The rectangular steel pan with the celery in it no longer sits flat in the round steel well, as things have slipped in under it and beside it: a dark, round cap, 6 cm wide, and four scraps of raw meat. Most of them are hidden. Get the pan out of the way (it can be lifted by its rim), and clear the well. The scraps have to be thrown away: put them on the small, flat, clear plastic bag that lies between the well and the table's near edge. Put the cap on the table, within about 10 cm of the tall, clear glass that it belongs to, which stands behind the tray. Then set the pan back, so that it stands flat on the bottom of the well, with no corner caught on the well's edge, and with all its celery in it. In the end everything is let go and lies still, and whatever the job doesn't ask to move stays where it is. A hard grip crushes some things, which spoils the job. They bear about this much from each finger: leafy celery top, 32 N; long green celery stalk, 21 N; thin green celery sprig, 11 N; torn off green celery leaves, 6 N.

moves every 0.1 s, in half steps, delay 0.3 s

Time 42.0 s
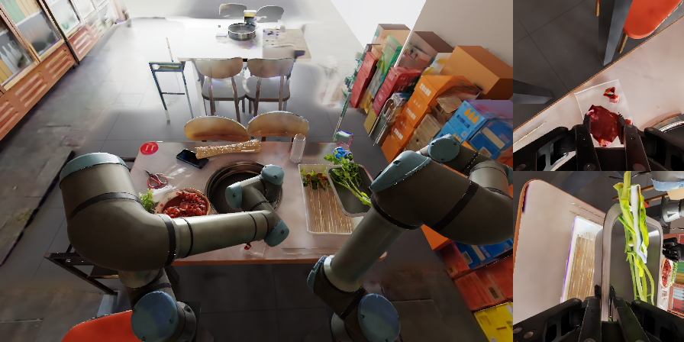C550 R621697395433574491427433490011 L507725358485597482421499561037

hold
hold
hold
hold
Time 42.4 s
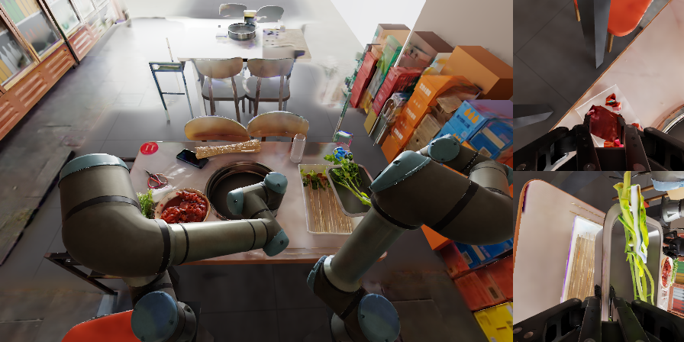C550 R621697395433574491427433490011 L506726354482597484433500574037

L502510501
L502522501
L502534501
L500522500
L500522500
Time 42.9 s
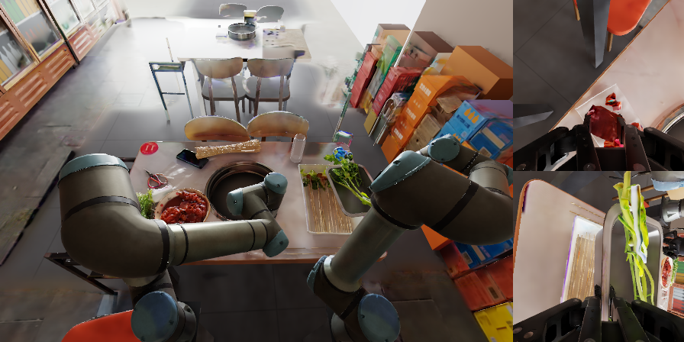C550 R621697395433574491427433490011 L506727354482597484433500574036

L500526500
L500536500
L500522500
L500522500
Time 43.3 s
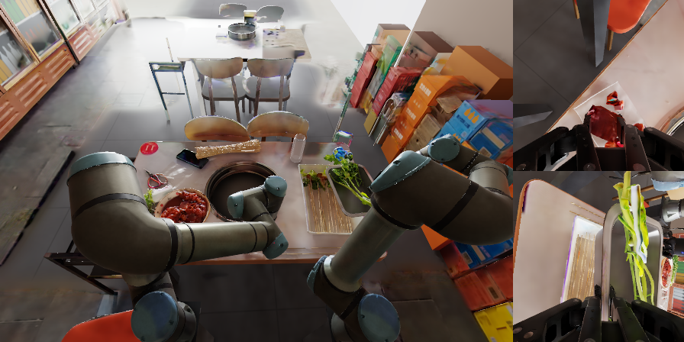C550 R621697395433574491427433490011 L506731354482597484433500574036

L500526500
L500532500
L500520500499500502531
L500512500499500502531
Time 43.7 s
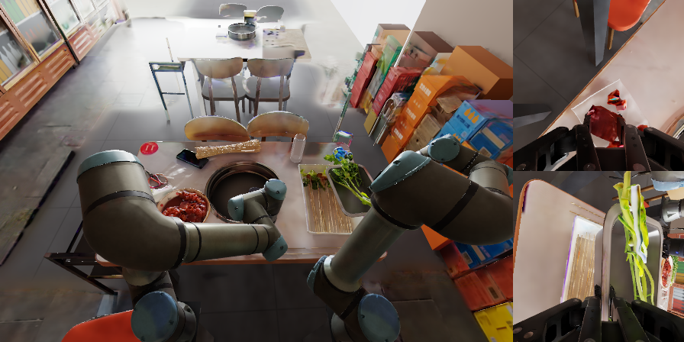C550 R621697395433574491427433490011 L507736354482597484433500574036

L500504500499500502531
L500502500500500500523
L499474502500500500510
L500446504
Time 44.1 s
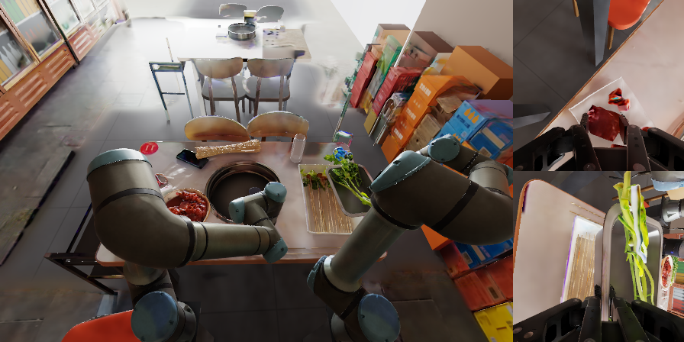C550 R621697395433574491427433490011 L507739354482597484433500574050

L500426531502502497518
L499430554505504492518
L498436572509504489518
L499438573509504489505
